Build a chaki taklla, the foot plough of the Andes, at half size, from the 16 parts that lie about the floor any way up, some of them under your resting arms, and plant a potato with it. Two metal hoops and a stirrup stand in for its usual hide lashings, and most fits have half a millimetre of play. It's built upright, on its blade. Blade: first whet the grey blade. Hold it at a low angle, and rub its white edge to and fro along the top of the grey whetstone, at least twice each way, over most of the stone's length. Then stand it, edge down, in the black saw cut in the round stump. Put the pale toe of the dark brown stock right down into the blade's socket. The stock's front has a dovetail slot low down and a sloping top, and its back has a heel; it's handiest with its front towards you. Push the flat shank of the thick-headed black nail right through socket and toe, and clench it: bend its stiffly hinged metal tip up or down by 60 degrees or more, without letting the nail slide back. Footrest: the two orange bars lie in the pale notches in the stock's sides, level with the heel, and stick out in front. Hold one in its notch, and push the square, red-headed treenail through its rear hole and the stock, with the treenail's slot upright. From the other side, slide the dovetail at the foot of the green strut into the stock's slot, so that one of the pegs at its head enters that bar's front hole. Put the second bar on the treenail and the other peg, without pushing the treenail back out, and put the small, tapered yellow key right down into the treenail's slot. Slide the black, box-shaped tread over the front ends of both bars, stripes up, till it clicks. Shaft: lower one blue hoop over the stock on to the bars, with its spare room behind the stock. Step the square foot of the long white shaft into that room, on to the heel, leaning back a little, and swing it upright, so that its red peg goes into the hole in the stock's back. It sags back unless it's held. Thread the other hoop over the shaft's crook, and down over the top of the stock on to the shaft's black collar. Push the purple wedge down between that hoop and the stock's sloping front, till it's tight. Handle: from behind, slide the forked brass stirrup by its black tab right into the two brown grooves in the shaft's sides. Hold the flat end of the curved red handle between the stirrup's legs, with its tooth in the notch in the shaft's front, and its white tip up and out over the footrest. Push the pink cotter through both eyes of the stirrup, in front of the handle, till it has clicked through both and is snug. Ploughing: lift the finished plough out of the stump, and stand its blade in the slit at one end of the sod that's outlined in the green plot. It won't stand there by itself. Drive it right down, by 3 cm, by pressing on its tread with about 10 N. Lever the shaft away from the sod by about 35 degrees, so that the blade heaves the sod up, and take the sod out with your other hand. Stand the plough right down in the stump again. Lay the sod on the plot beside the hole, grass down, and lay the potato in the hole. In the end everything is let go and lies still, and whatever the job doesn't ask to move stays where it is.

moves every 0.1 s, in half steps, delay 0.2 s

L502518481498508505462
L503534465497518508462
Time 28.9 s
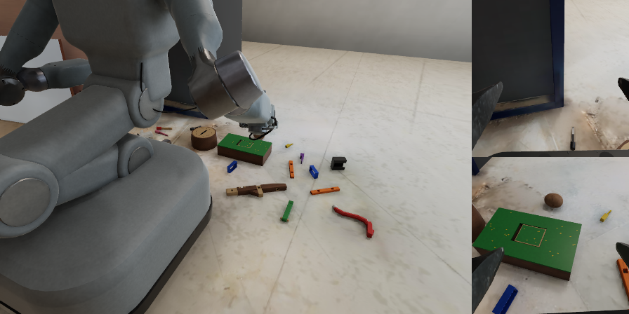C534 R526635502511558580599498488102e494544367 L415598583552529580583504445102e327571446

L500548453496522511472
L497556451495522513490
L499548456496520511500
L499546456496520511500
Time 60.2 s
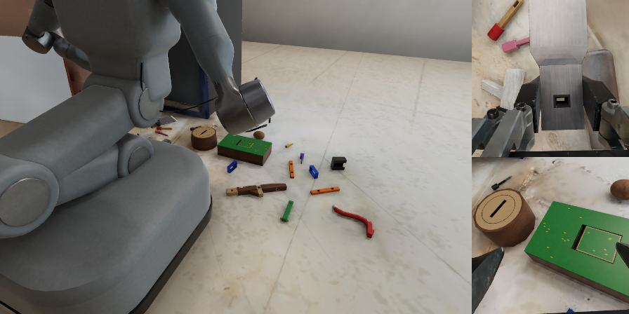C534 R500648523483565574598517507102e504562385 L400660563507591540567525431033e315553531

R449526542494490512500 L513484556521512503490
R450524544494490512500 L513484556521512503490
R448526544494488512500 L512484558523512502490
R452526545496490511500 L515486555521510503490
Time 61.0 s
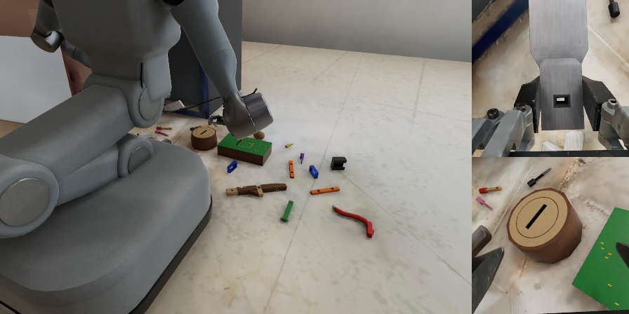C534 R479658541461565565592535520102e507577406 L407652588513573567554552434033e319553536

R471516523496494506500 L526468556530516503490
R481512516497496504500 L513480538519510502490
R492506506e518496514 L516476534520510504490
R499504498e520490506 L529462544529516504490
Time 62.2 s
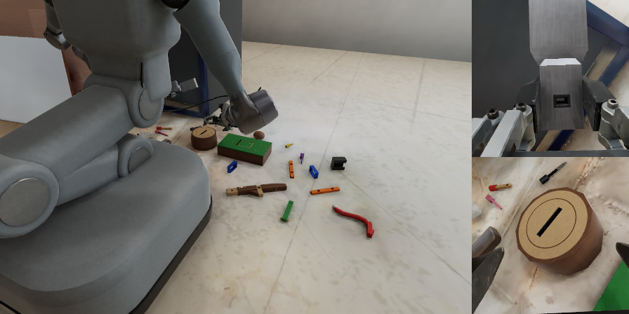C534 R473662546455565561589539524102e512579416 L424629610535528590530587462033e328553544

L528464509520512504490
L539452508527516505490
Re516492506 L528460509520510504490
Re519490507 L528462507520512504490
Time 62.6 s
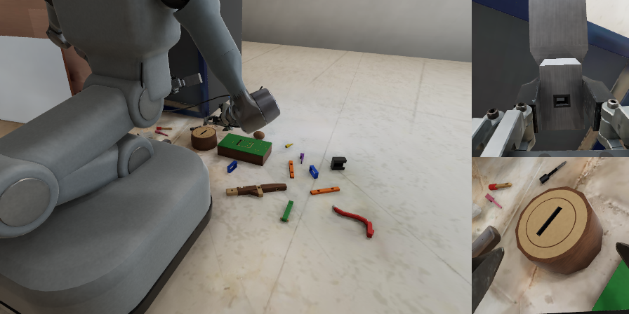C534 R472662546455565561589539524102e513578417 L431621611543516589525593472033e329552546

L541450507527518505490
L528464509520510504490
L529464504520510504490
L541454498528518507490
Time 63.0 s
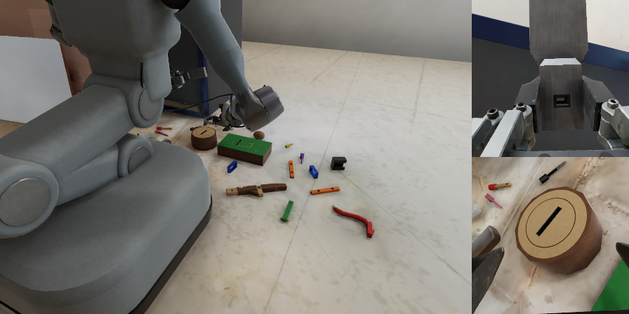C534 R473662546455565561589539524102e515577417 L437612612551503586520597485033e332551549

L544450499532520507490
Re516492506 L540454496532520507490
Re519490507 L541464487531520510490
L541466483531520510490
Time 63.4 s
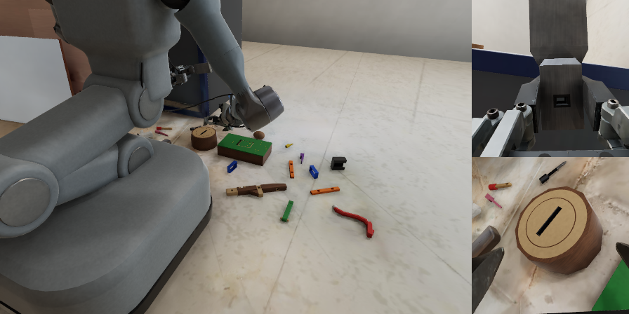C534 R472662546455565561589540524102e515577417 L445603611561489578515599502033e335549552

L540472477531520510490
L538474473531520510490e512500506
L536482468531520510490e509502505
L533486467528520509490
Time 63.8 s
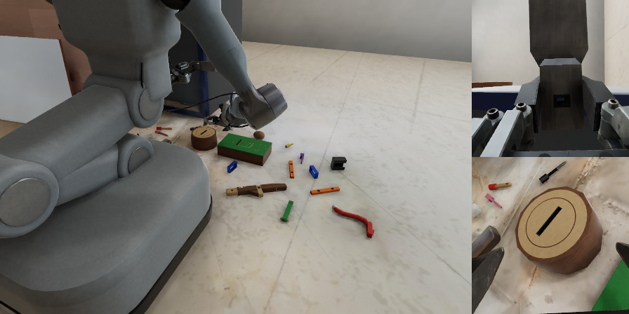C534 R473662546455565561589539524102e517576418 L454596606574478564510597522033e338547555

Re512492506 L534490460529522511490
Re514492507 L533490458529520511490
L532494456529520511490
L535492452531522510490e510498506
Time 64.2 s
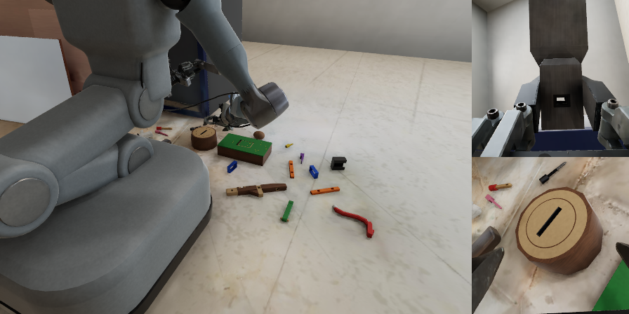C534 R473662546455565561589540524102e518575418 L461593597584472546508591541033e341546556

L532494456531520510490e507496506
L530494461529518511490
L530500460529520511490
L524502462529522511490
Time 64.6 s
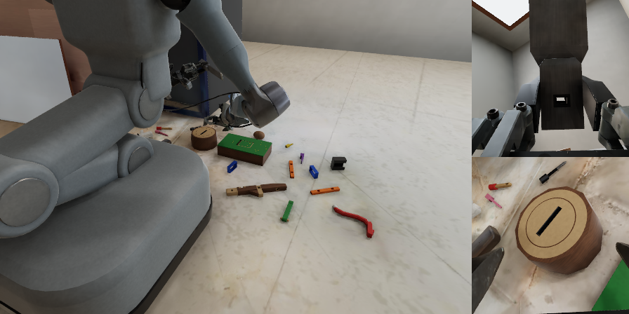C534 R473662546455565561589539524102e519575419 L468593586592471525509580559033e344545558

Re512492507 L518512463528522513490e506488508
Re514492507 L516514468528520513490e503490505
L510518475527518511490
L508522474528520513490
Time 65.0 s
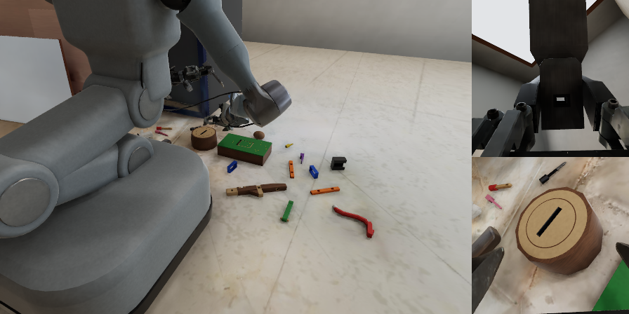C534 R473662546455565561589539524102e520574419 L473595576597478501514566574033e348541561

L501532475529520515490
L497536479529520515490e504494505
L493544481529520515490e500500500
L490542489528516513490
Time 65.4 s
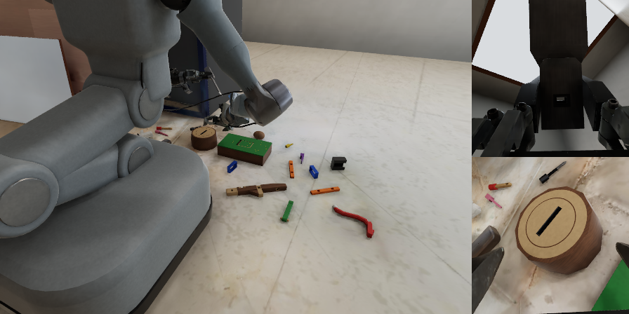C534 R473662546455565561589539524102e521574419 L474601570598488484520553582033e350538563

L487550486527518514490
Re510494506 L486550484527520516490
Re512494506 L482552486529520515490e505498502
L483550488529518515490e500502500
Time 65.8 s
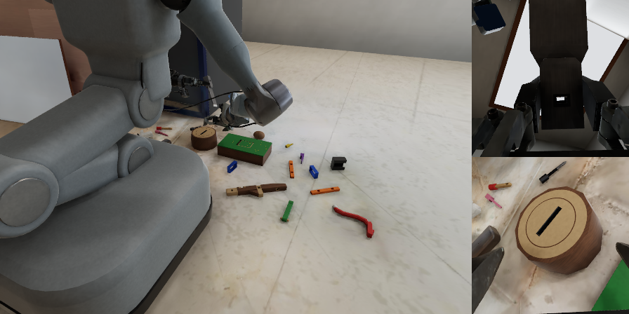C534 R472662546455565561589540524102e521574419 L471612565595504469527539588033e352537564

L487550491527516514490
L487550486527518514490
L486550484527520516490
L485548483527520516490e506494504
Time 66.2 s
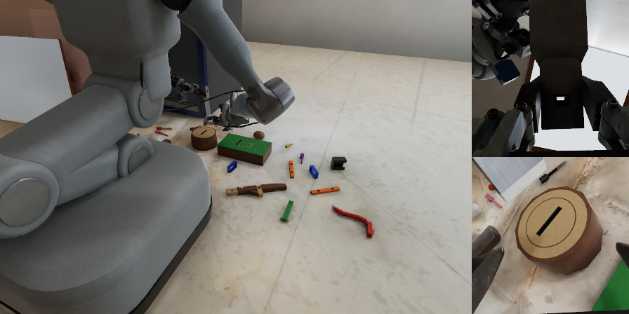C534 R472662546455565561589539524102e522573420 L466624561588522458537524590033e353535565

L493526490515512508490e494508496
L501516493508506503490
L496530491512510506490
L496530491512510507490
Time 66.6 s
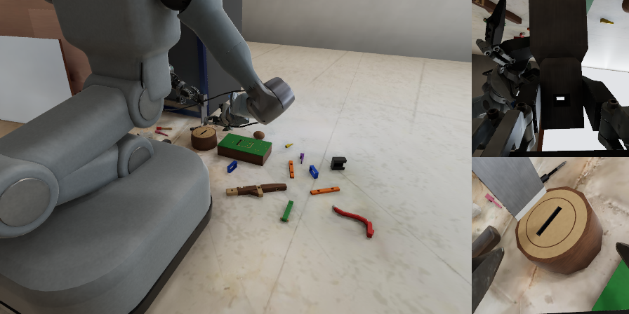C534 R473662546455565561589539524102e522573420 L463632559580537453545514588033e355534566

Re510494506 L498520496511506504490e496508495
Re510494506 L499516498505502502490e489518492
L504512498
L504512498
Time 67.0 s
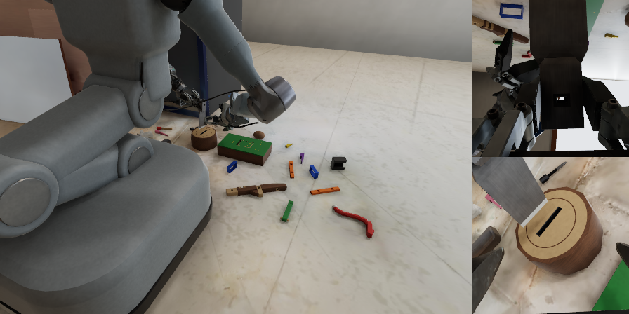C534 R473662546455565561589540524102e523572420 L462638557575544451550509586033e356535566

L504512498
L505512497502502499490
L504514498
L504508498e490522489
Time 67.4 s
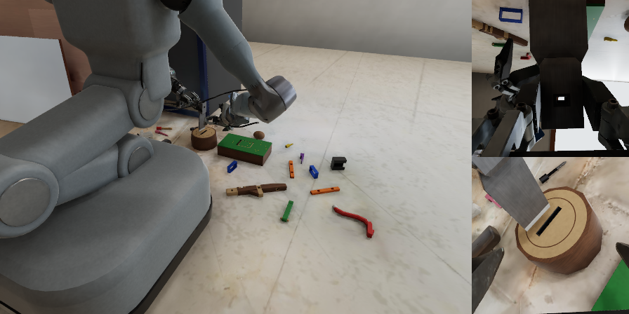C534 R473662546455565561589539524102e524572421 L462641557575545452550509586033e356538565

L501504497e487520491
L505496502
L503498501
hold
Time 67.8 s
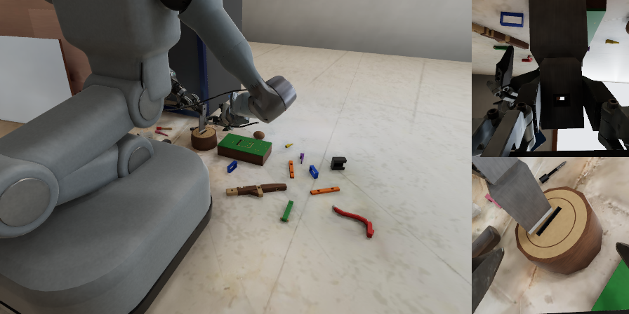C534 R473662546455565561589539524102e524572421 L462643557575545451550509586033e356540564

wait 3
L504502500
L507504501498500496490
L506506499
L503510501
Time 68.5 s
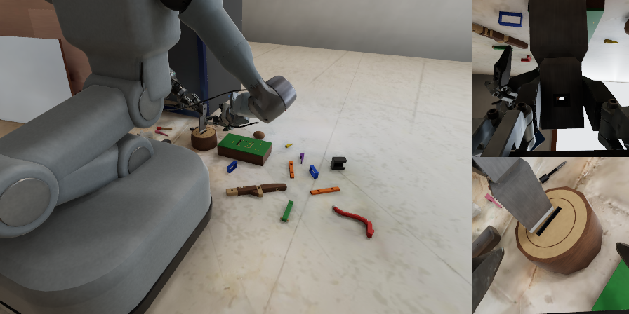C534 R473662546455565561589539524102e524572421 L462643557575545451550509586033e356541564

L503508501e498520490
L505504502e498520490
L507502506
L504502509
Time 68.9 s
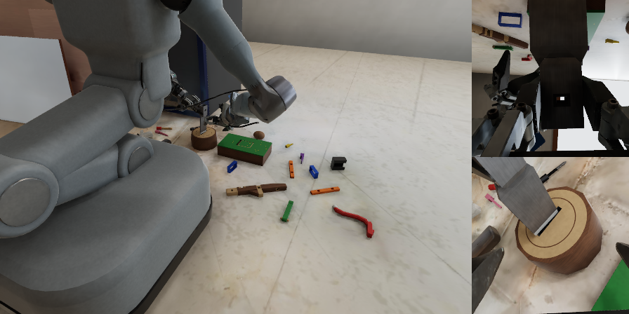C534 R473662546455565561589539524102e524572421 L463645557576544451551508586033e357544563

L504500503504500498490
L501500497505500496490
L499500494506500495490e481510492
L497502493507500497490e475510490
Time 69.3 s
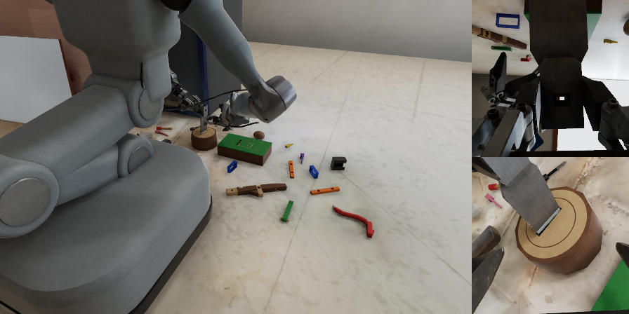C534 R473662546455565561589539524102e524572421 L463645558576544451551507586033e356545562

L500502491
L498506492505498496490
L499510494
L500512496
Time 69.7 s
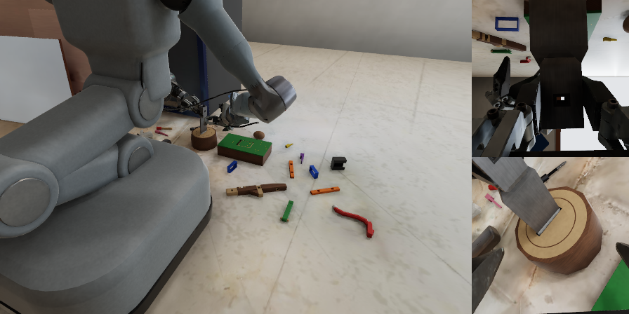C534 R473662546455565561589539524102e524572421 L462646556577544454551501586033e353547560

L501514497
L501516497e499524485
L501512497e495524485
L501510497
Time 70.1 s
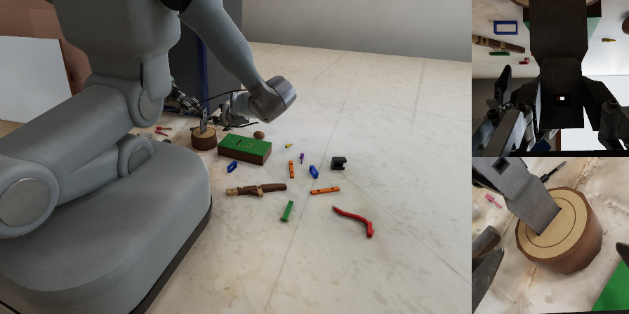C534 R473662546455565561589539524102e524572421 L462648556578544454551500586033e353548560

L501512497
L501512497
L501514497
L500514496e502522486
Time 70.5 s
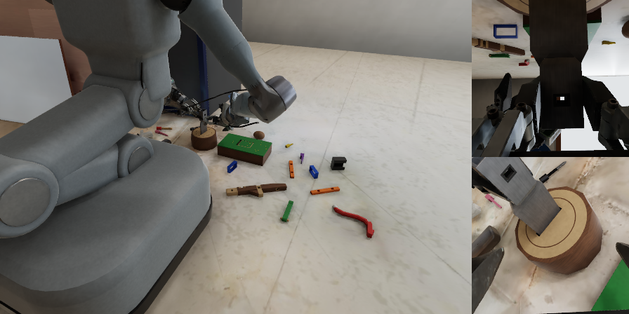C534 R473662546455565561589539524102e524572421 L462651556578544455550500586033e353552558

L500514496e499524485
L501512497
L501514497
L500512496500502500490
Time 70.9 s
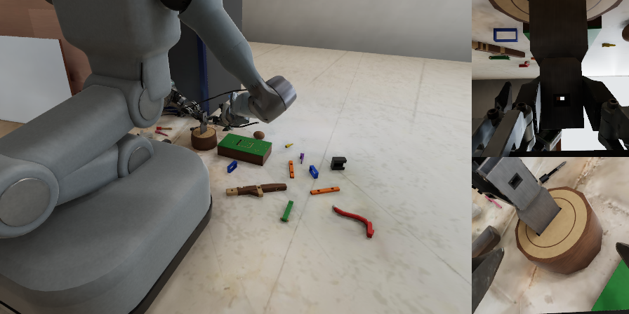C534 R473662546455565561589539524102e524572421 L462653556578543455550500586033e353555556

L500512496
L500512496e502520486
L500508496e498518487
L501504497
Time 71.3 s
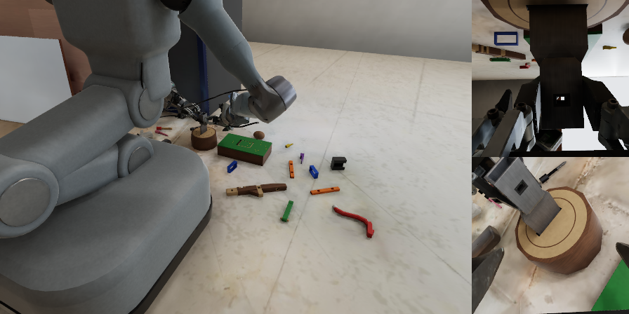C534 R473662546455565561589539524102e524572421 L462656556577543454551500586033e355556555

L501504497
L501506497
L500506496
L500504496
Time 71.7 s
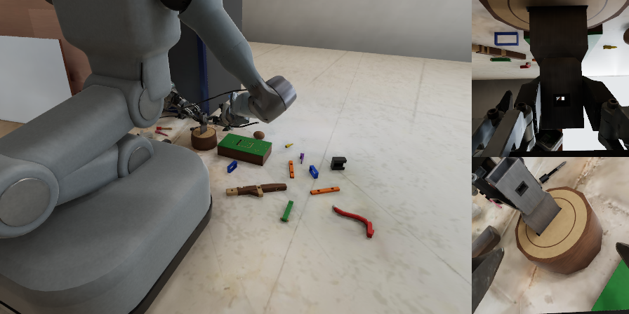C534 R473662546455565561589539524102e524572421 L462655556578543454551500586033e354558554

L501504497
L501506497
L500506496500500500518
L500504496500500500518
L501504497500500500515
L502502499500500500505
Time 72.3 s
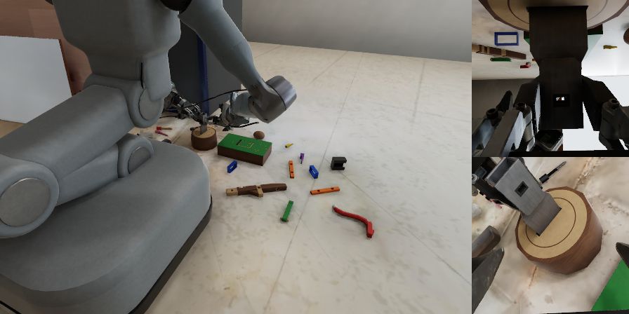C534 R473662546455565561589539524102e524572421 L462656556578543454551500586039e355558554

hold
hold
hold
R511502486495506503461 L486492507
R521506470486514504461 L469484515
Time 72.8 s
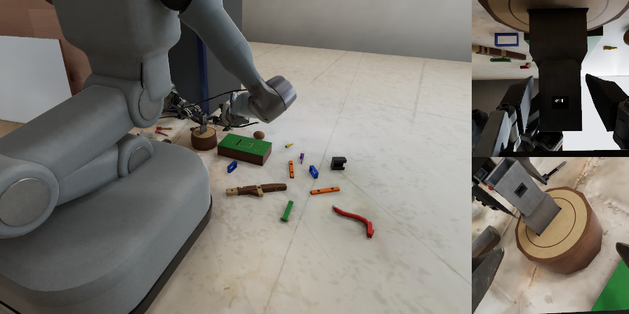C534 R473662546455565561589539524102e524572420 L462656556578543454551500586049e354558554

R535508452479520503471 L457468520500500500540
R538506444478524504490 L458456518498500501540
R537504447479522503500 L474446488496502502540
R532504452482520504500e515472471 L492444460495502503523e443478492
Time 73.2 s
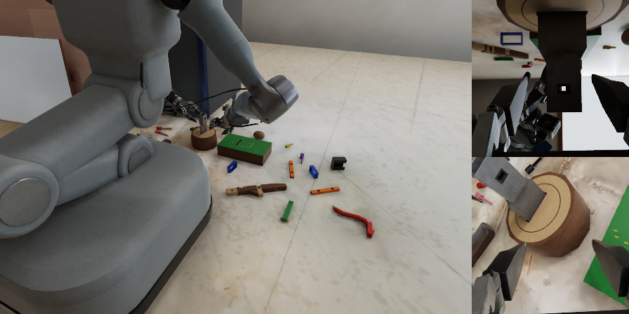C534 R478663539460571558590544509064e524570416 L455652558577543454551501586070e349555554

R527502463486516504500e520472482 L502448448494502501511e452486487
R530506455481518502500 L491452449498500496500
R533508443478524504500 L474456450505500496500
R523502465487514502500 L478472464
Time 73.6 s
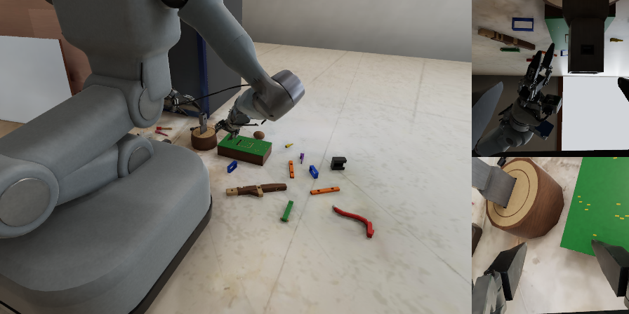C534 R485665529466577554588546489063e526565409 L452643553577543452551504586101e339550553

R525504464486514502500e523470493 L485480467501502497500
R535504452480522505500e530460493 L483484473504502498500
R528504465487512502500 L483492482
R522504463486514502500 L495496489
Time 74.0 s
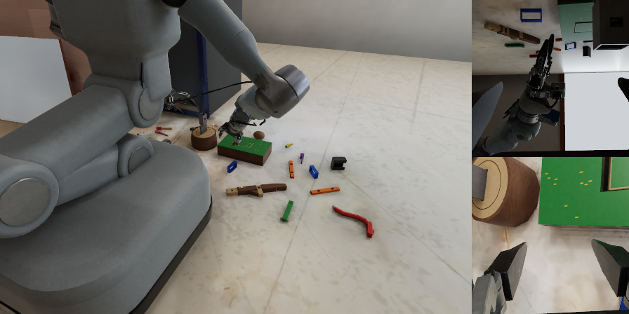C534 R491666520471583548584546470063e528560405 L448637547577543454551500586101e330546551

R534506451478522506500 L500500496
R528504465486514502500e522470499
R528504465487514502500e526466503 Le494508492
R532506450479520503500 Le494508492
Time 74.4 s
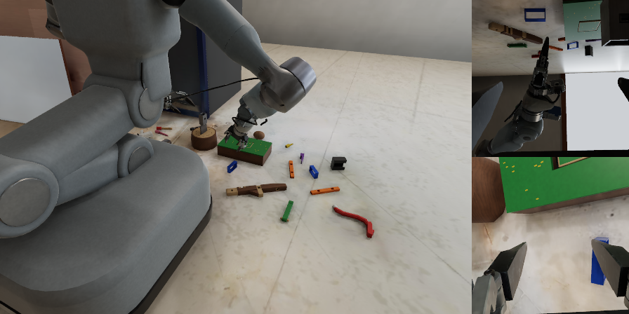C534 R496667511474588541577544454063e530555403 L446636545577543454552500586101e328545550

R525506464486514502500
R525504468487514502500
R534506451480522505500e517470499
R529504464486514502500e520472504
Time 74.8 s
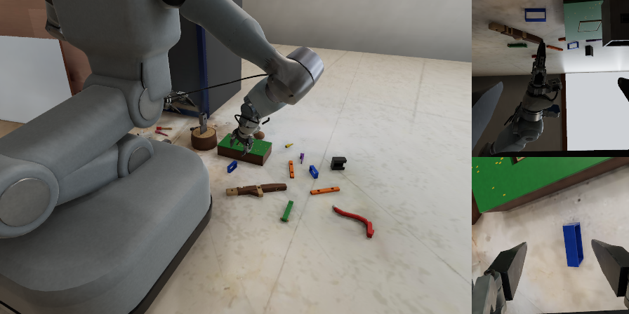C534 R501669503477591533570539441063e534550403 L447636545577543454552500586101e328546549

R529506464485514501500
R534508451479522503500
R529506464486514502500
R532506465486516502500
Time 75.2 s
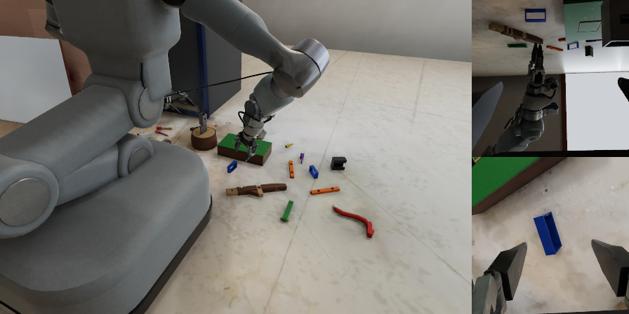C534 R507670494478594524560533427063e536546402 L446636545577543454552500586101e327546549

R538508449479524503500
R534506464487514500500e512480503
R532506465486514502500e513482505
R536508450478522506500
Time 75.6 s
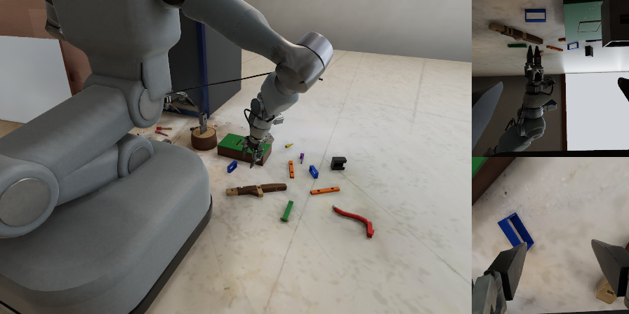C534 R513671486478596516549525417063e538543402 L446636545577543454552500586101e327546549

R533508462485514501500
R533506467487514500500
R531506459484520503500
R536506463485516501500
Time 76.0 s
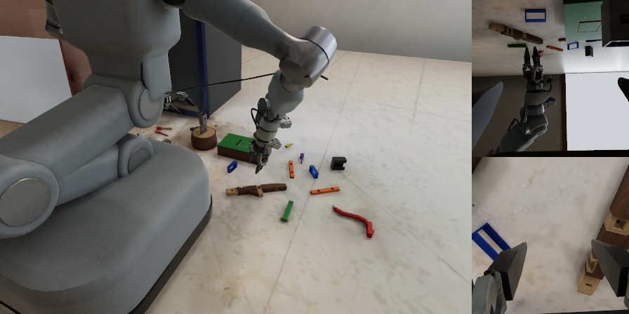C534 R518672478477597507538516409063e539540402 L446636545577543454552500586101e327546549

R529504468487512500500
R524502475489512501500 Le494506492
R524502480492510502500 Le494508492
R521502483494508501500
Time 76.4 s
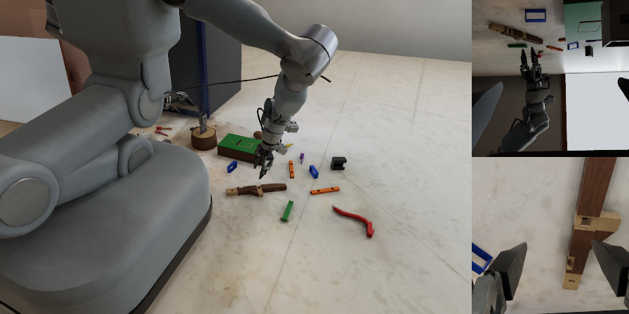C534 R522673470475597499528506404063e540539402 L446636545577543453552500586101e327546549

R516502488494506501500
R513502490496506500500
R512502492496506500500
R510502489496506500500
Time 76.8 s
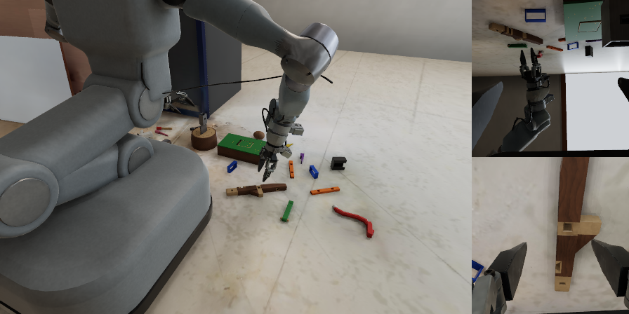C534 R526673467474597496522502402063e540539402 L446636545577543454552500586101e327547548

R511500490496506500500
R507500492
R507500497
R504500500
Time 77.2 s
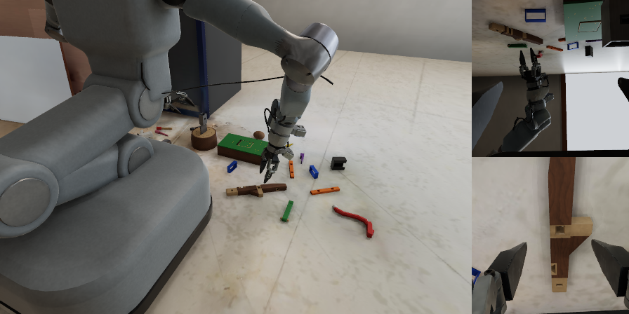C534 R527674465474596494519499402063e540539403 L446636545577543454552500586101e327547548

hold
hold
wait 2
R512522501498502501486
R521546501498504501486
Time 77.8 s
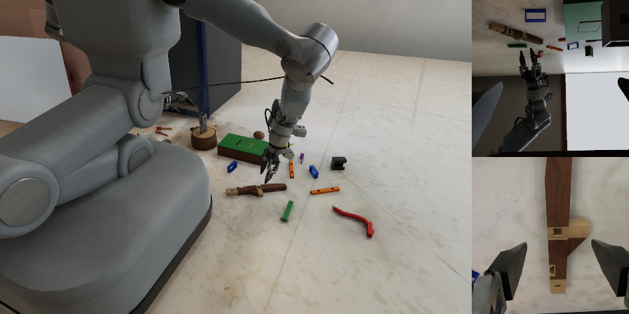C534 R527674464474596494519498402063e539541403 L446636545577543454552500586101e327547548

R515560499498504501490
R507562497
R499548498
R495532498
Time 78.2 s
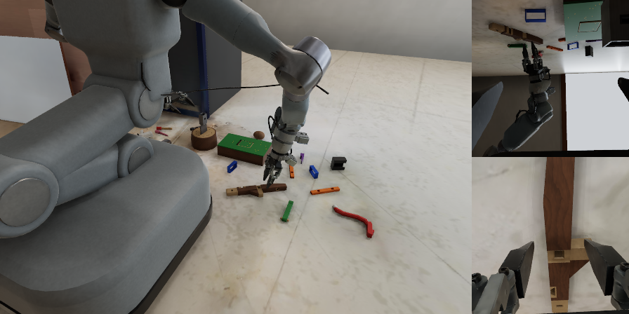C534 R530684465474596493517498401049e537547405 L446636545577543454552500586101e327547548

R496514500500500500460
R496504502500500500460
R498500501500500500463
R498500501500500500475
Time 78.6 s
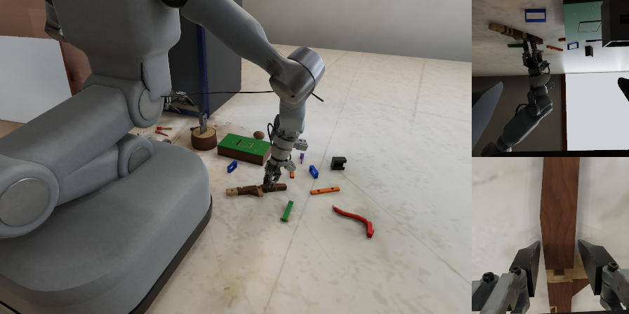C534 R530688464474596493516497401032e535552406 L446636545577543454552500586101e327547548

R498502501500500500475
R498502501500500500475
R498478501
R498456501
R499448503
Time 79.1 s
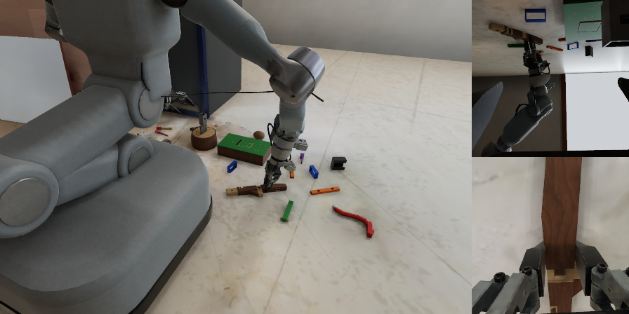C534 R530687464473596493516497401026e535551406 L446636545577543454552500586101e327547548

R497454504
R494474501
R496490502
R496498500
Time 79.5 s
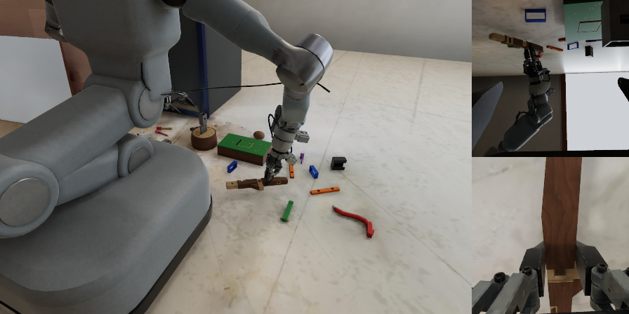C534 R530678465474596493516497401026e538544404 L446636545577543454552500586101e327547548

hold
hold
R490490511506492499490 L494500487495494503500
R481480525514486498490 L486500476487488506500
R470468539521480497490 L479500461477484508500
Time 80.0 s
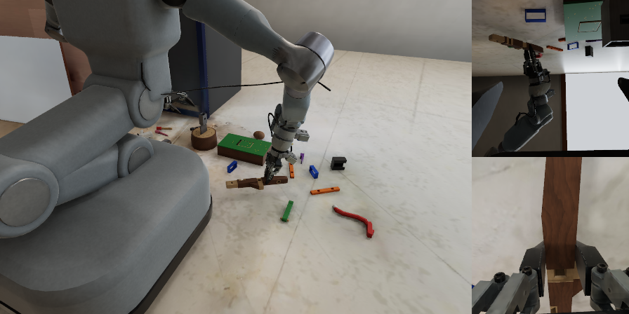C534 R530678465474596494517498402026e539543403 L446636545577543454551501586101e326546548

R463462544524476495490 L477500451474482510500
R459460548527474496490 L473502447475480512500
R456460547526474499490 L473500447473480513500
R458460546525474497490 L474498444472480511500
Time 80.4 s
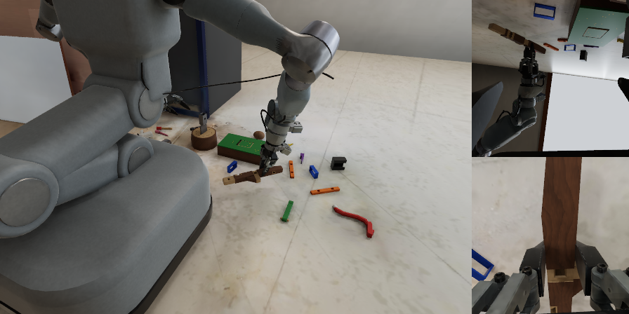C534 R525672473478597505532512406026e540537402 L442636538580542458539517591101e320545544

R460458547527474496490 L474500446472480511500
R458458546527474496490 L474502444472480511500
R458458546525476497490 L474500446472480511500
R456458547525476497490 L474500450473480513500
